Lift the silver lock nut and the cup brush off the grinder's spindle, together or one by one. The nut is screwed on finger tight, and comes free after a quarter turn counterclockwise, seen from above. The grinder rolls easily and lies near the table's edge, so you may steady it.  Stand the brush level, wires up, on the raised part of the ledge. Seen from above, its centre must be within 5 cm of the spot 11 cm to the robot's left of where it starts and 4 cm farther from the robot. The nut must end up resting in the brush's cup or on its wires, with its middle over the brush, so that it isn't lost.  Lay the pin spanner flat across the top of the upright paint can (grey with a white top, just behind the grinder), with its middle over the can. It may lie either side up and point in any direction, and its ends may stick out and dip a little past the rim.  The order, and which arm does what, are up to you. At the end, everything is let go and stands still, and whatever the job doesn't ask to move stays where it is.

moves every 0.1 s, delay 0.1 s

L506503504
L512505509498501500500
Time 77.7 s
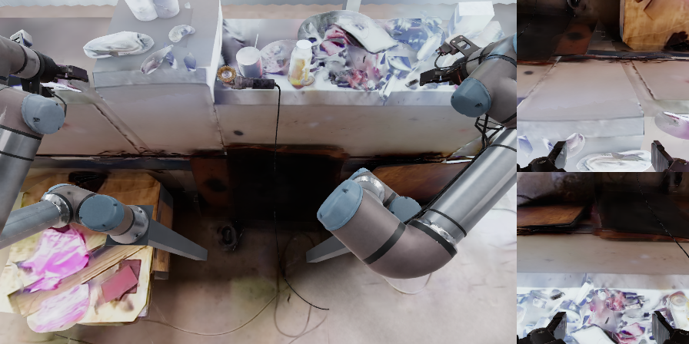C568 R640670394500588547400500499087 L358670396498588548400498499088

L526512519496501501495
L539517528495502501495
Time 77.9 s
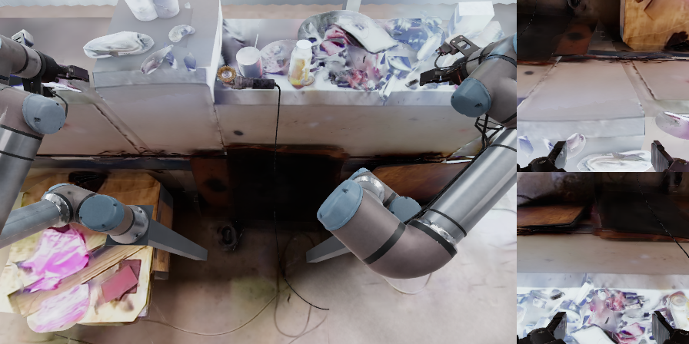C568 R640670394500588547400500499087 L361672398498589546400498499088

L556524540493503501489
L570530549491503501489
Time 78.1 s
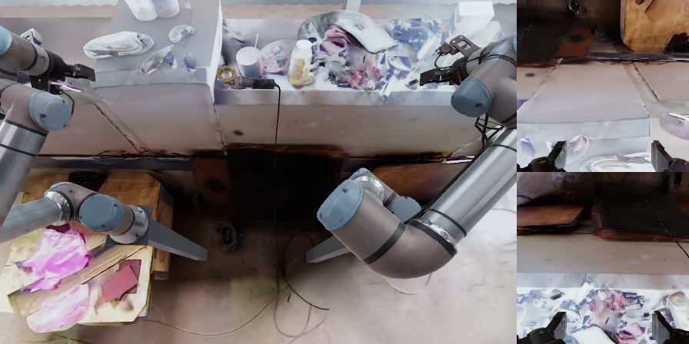C568 R640670394500588547400500499087 L365674401498589545400498500083

L581535557490504501487
L588538561489504502488
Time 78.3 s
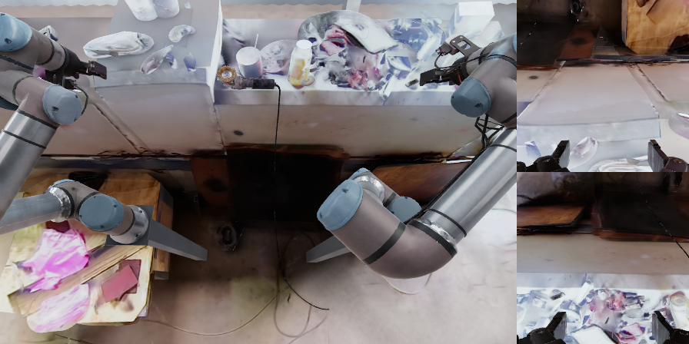C568 R640670394500588547400500499087 L376678409498592540400497502077

L592540564488505502487
L594540565488505502489
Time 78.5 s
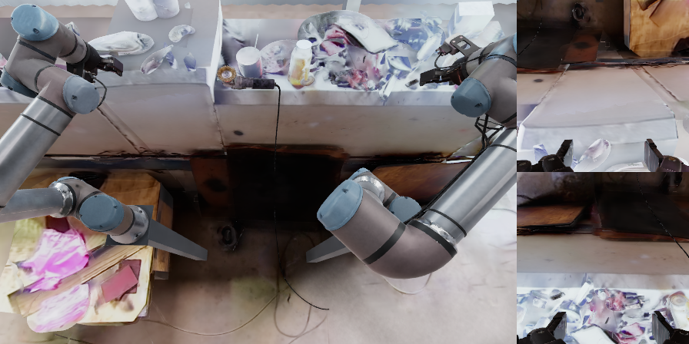C568 R640670394500588547400500499087 L384682415498593537400497504071

L595541566488505502488
L595541566488505502489
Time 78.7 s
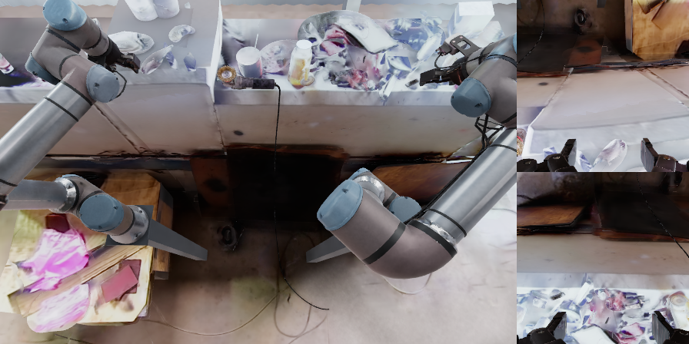C568 R640670394500588547400500499087 L395687423498595532400496506066

L595542566488504501488
L595542566487504501488
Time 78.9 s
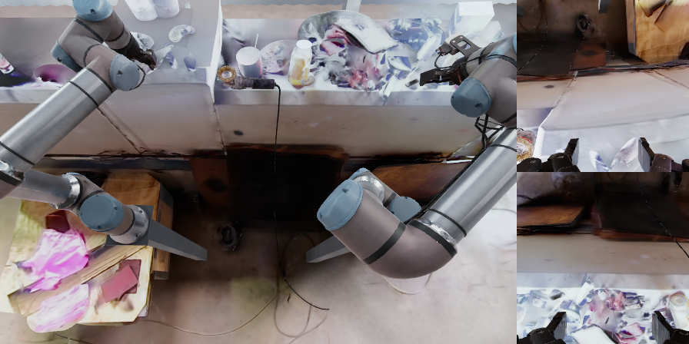C568 R640670394500588547400500499087 L406691431498596527400495508060

L595543565487504501487
L595543565487505502488
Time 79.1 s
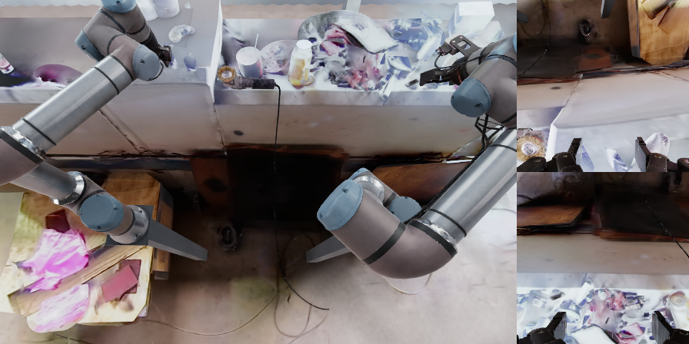C568 R640670394500588547400500499087 L418696439498598522401495510055

L595543565487505502487
L595543565487505502489
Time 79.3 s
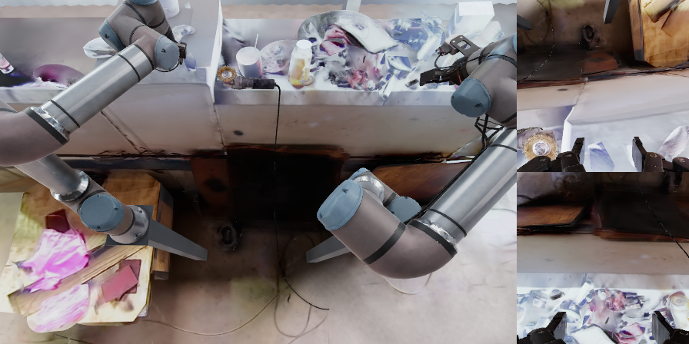C568 R640670394500588547400500499087 L429701446497599517401495512048

L590546563488505502489
L586549561488504502491
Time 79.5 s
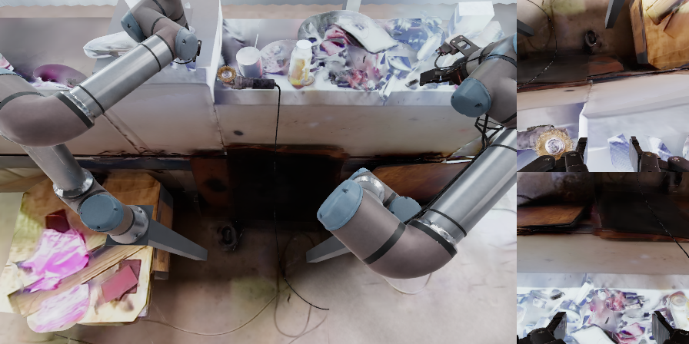C568 R640670394500588547400500499087 L440706454497599512401495515042

L575556554489504501494
L566562549489504501494
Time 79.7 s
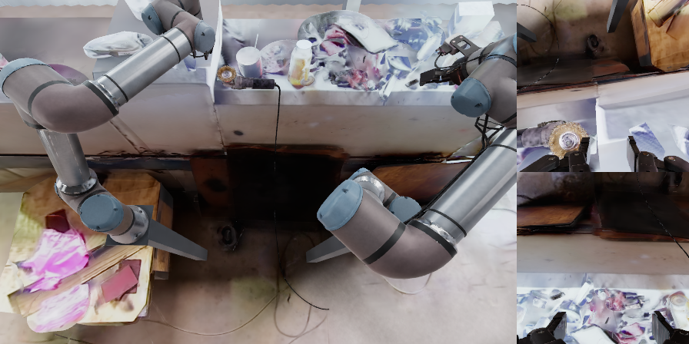C568 R640670394500588547400500499087 L450712462496600507402495517038

L554566542490504501500
L545568536491503501500
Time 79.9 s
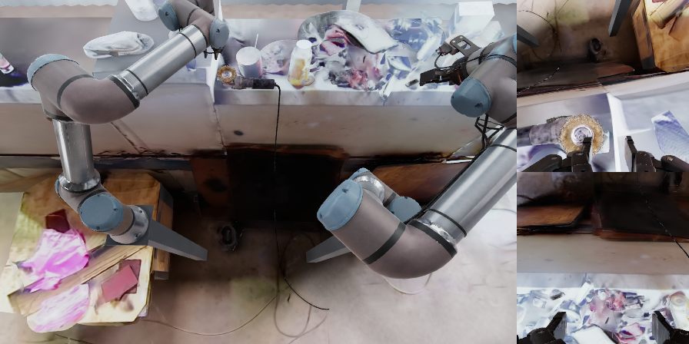C568 R640670394500588547400500499087 L458719467496600503402495518037

L533559528493503501500
L525548521495502501500
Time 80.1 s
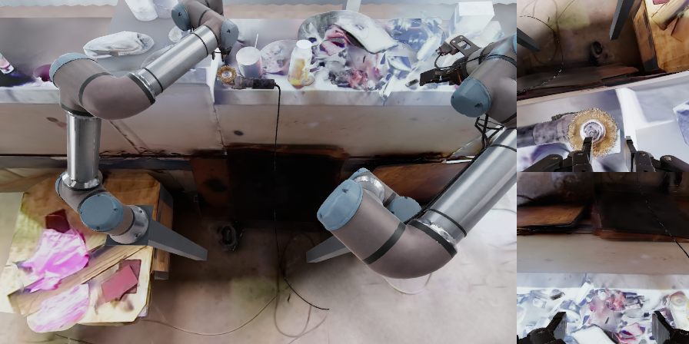C568 R640670394500588547400500499087 L463727472495600499402496520036

L516533513496502501500
L510520508
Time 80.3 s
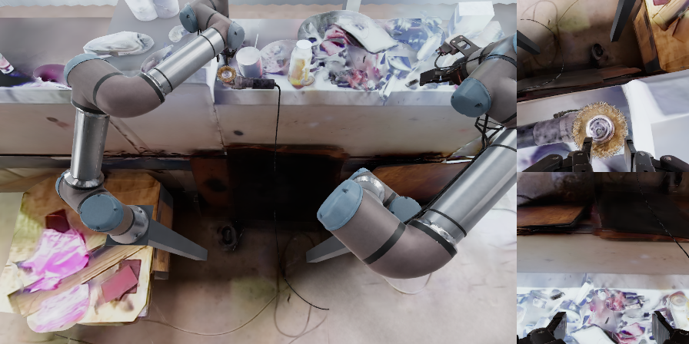C568 R640670394500588547400500499087 L465733474495600497402496521036

L506511504
L503505502
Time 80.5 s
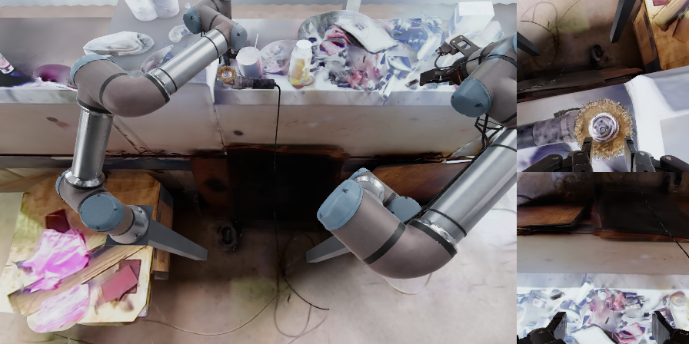C568 R640670394500588547400500499087 L466735475494600496402495521036

L502503501
hold
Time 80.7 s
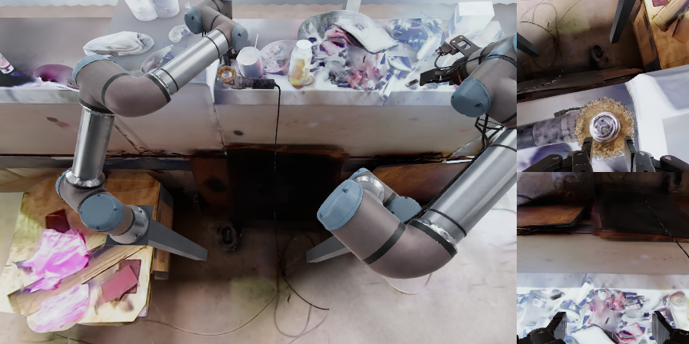C568 R640670394500588547400500499087 L467735475494600496402495521036

hold
hold
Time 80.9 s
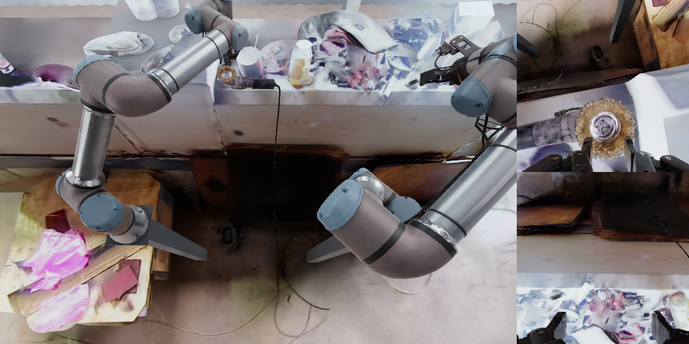C568 R640670394500588547400500499087 L467735475494600496402495522036

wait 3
L499506499
L499512498
L499526496
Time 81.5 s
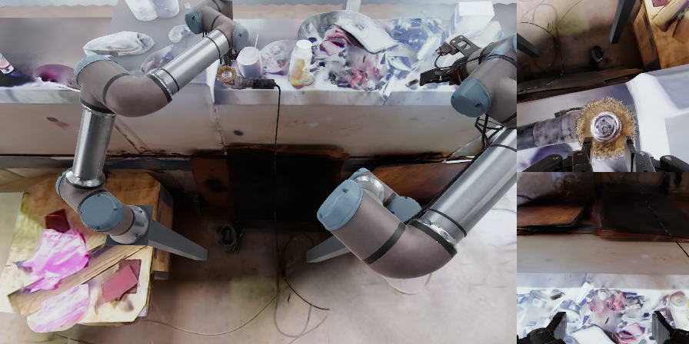C568 R640670394500588547400500499087 L467736475494600495402495522036

L499537495
L499539496
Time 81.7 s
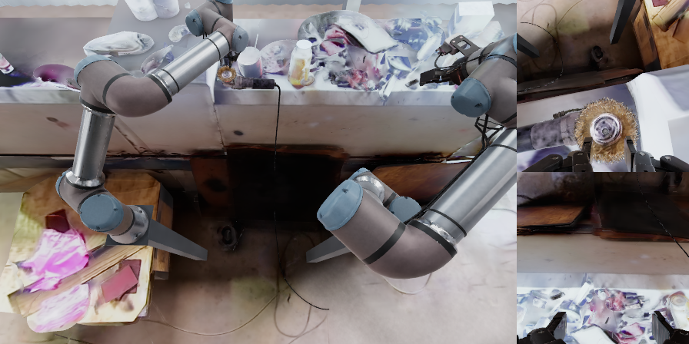C568 R640670394500588547400500499087 L467740474494600495403495522036

L499539496
L499531497
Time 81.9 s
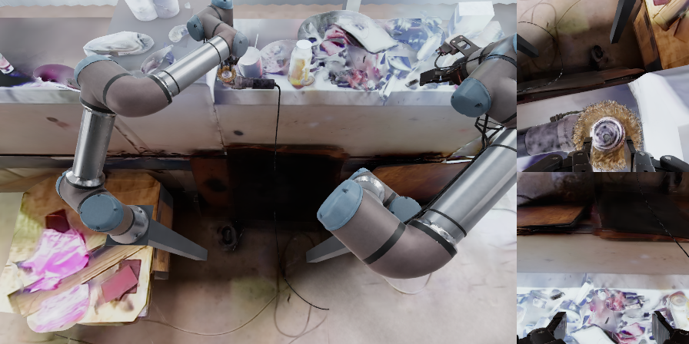C568 R640670394500588547400500499087 L467744474494600496402496522036

L499526498
L499517499
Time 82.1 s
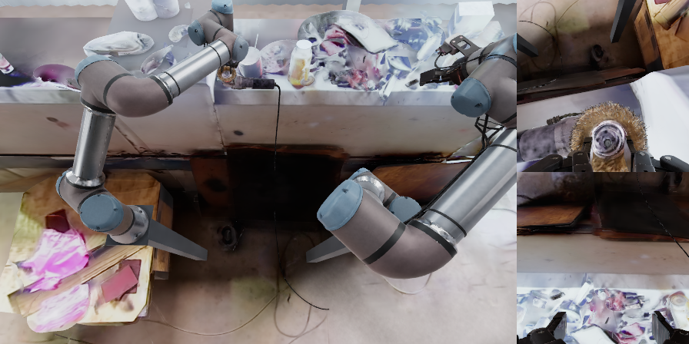C568 R640670394500588547400500499087 L467748474494600496403496522036

L499510499
L499506500
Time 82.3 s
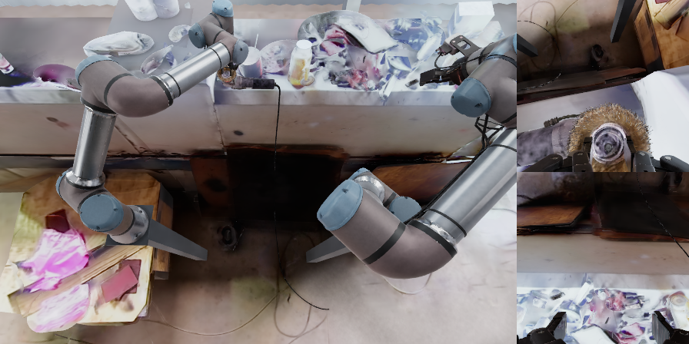C568 R640670394500588547400500499087 L466750473494600496403496522036

L499503500
L499502500
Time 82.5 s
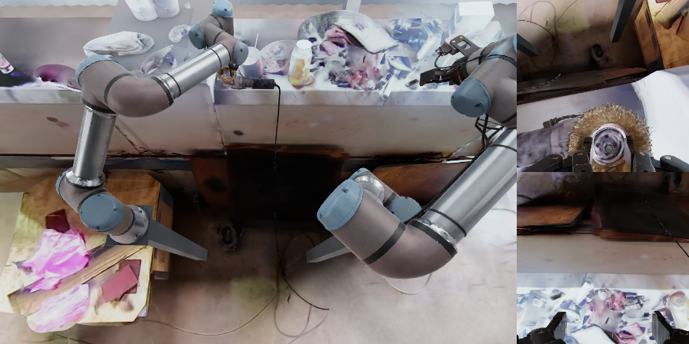C568 R640670394500588547400500499087 L467750474495600496402496522036

L499502500
L499502500
L499502500
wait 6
L499501500500499500464
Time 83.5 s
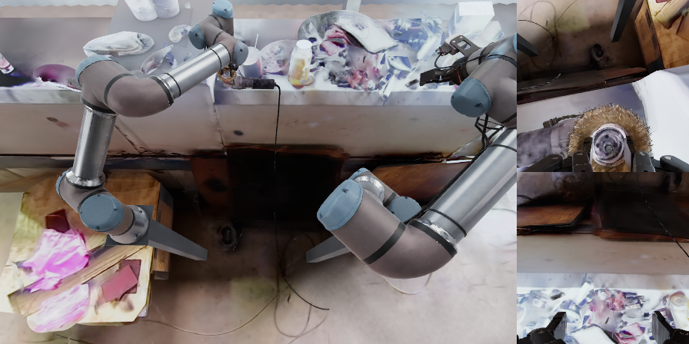C568 R640670394500588547400500499087 L467750474495600496402496522036

L499501500500499500464
L499501500500499500464
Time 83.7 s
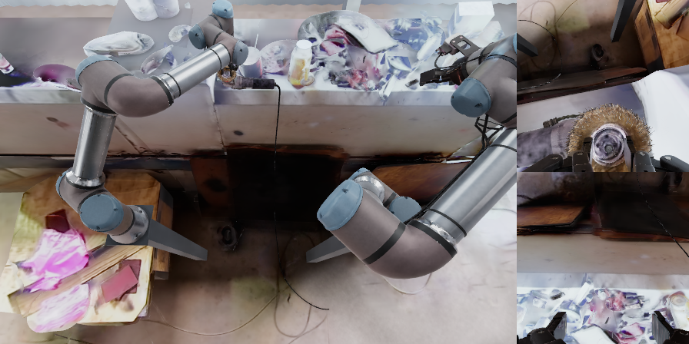C568 R640670394500588547400500499087 L467750474495600496402496522036

hold
L499499499500494500471
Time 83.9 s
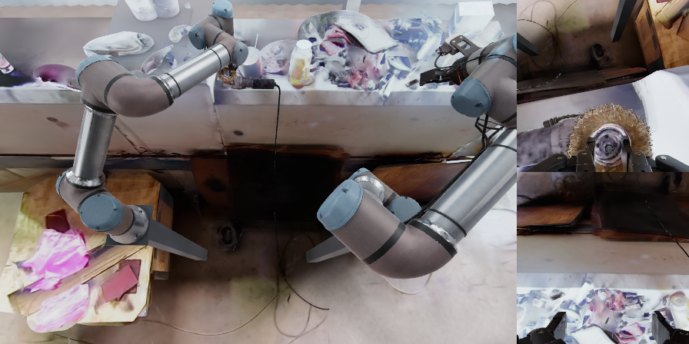C568 R640670394500588547400500499087 L467750474495600496402496521030

L499498499501488500471
L499498499501480501471
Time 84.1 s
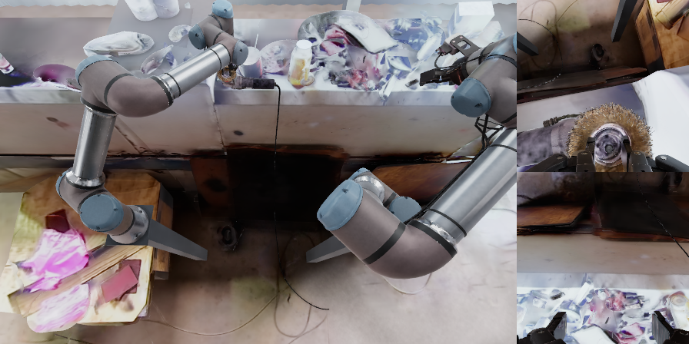C568 R640670394500588547400500499087 L467750474495600496402496519030

L499498499501473501490
L499498500502468501490
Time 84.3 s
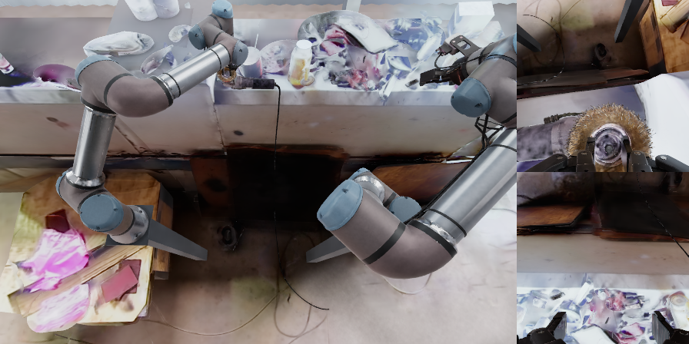C568 R640670394500588547400500499087 L467750474495600496400495507030

L500498500502466501490
L500498500502464501490
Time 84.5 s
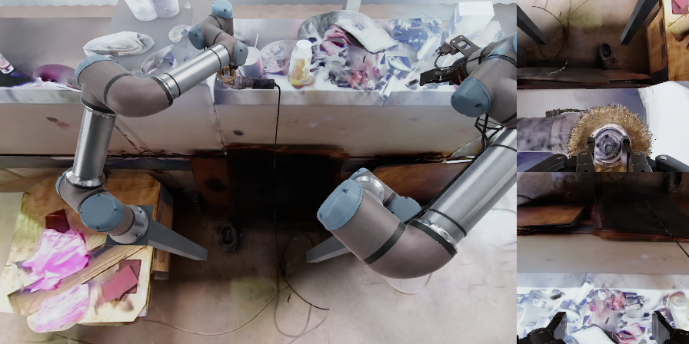C568 R640670394500588547400500499087 L467750473495600496400495493029

L500498500502464501490
L500498500502464501490
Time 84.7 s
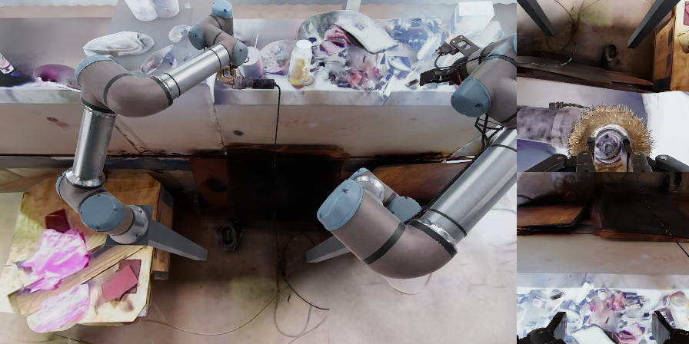C568 R640670394500588547400500499087 L466750474495600496402494482029

L500498500502464501490
L500498500502463502490
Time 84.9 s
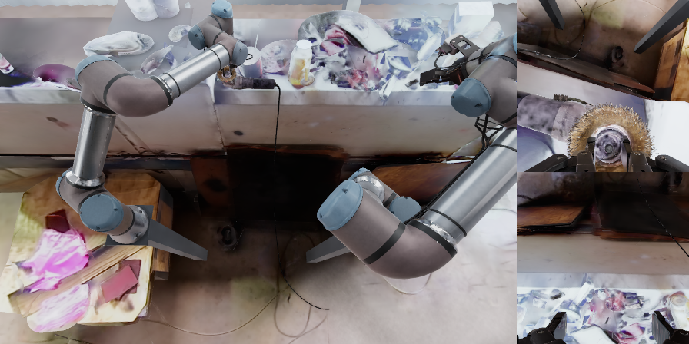C568 R640670394500588547400500499087 L466750474495600496406494467029

L500498500502463502490
L500498500502463501490
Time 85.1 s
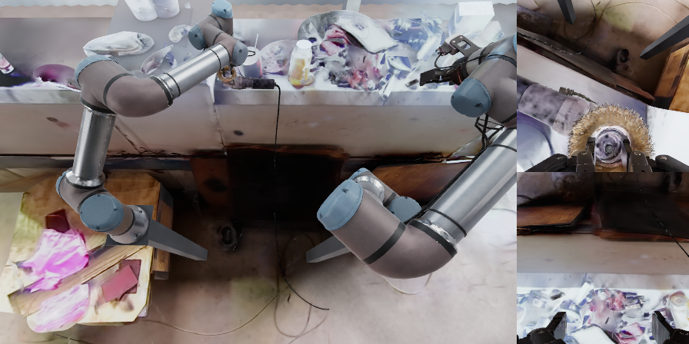C568 R640670394500588547400500499087 L466750474495600496412494453029

L500498500502463501490
L500498500502464501490
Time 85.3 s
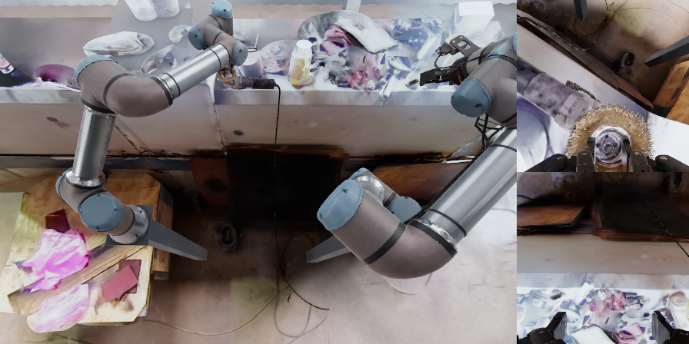C568 R640670394500588547400500499087 L466750473495600496420493440029

L500498500502464501490
L500497500502464501490
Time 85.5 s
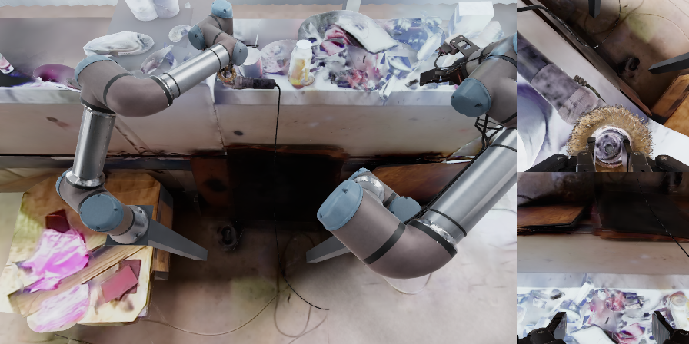C568 R640670394500588547400500499087 L466750474495600496430493429029

L500497500502463501490
L500497500502463501490
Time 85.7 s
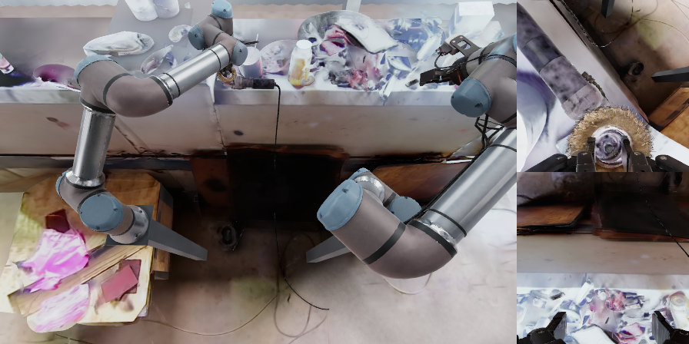C568 R640670394500588547400500499087 L466750473495600496442494419029

L500496500502463501490
L501496500502463501490
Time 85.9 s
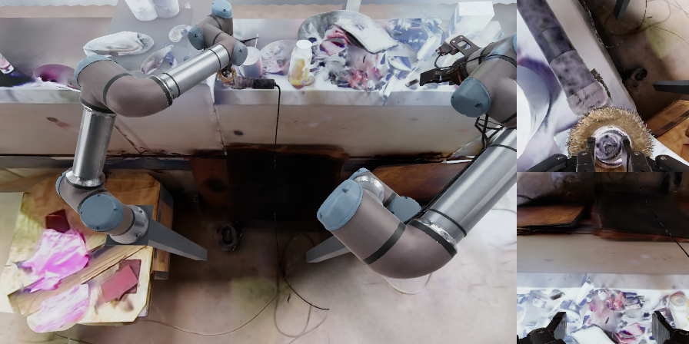C568 R640670394500588547400500499087 L466750473495600496455494411029

L501496500502463501490
L501496500502464501490
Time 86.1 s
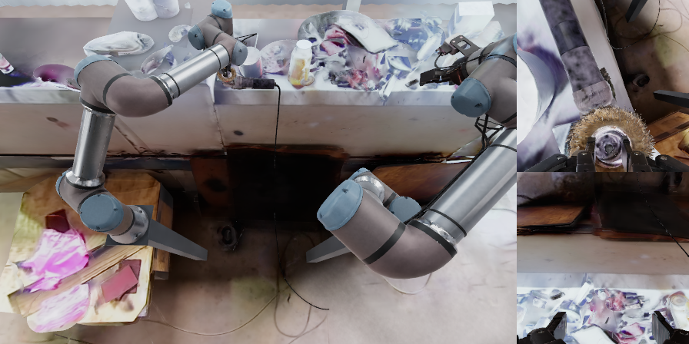C568 R640670394500588547400500499087 L466750473495600496469494405029

L501496501502464501490
L501496500502464501490
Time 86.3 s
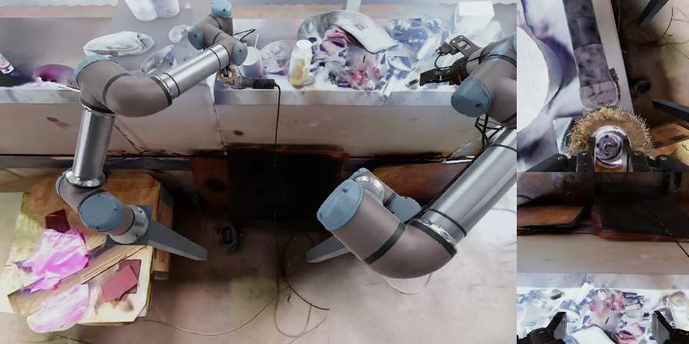C568 R640670394500588547400500499087 L466750473495600496484495401029

L501497500502464501490
L501497500502463501490
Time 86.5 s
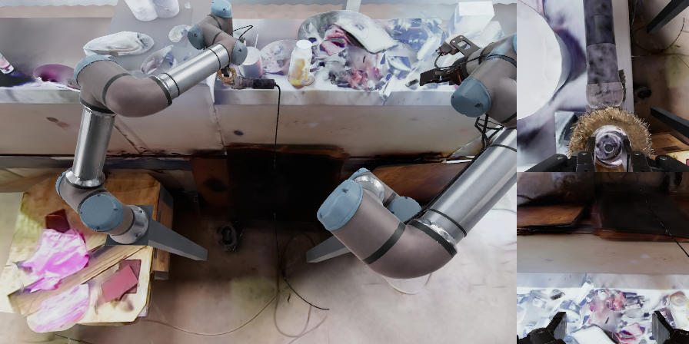C568 R640670394500588547400500499087 L466750473495600496499496400029

L501498500502463501490
L501498500502466501490
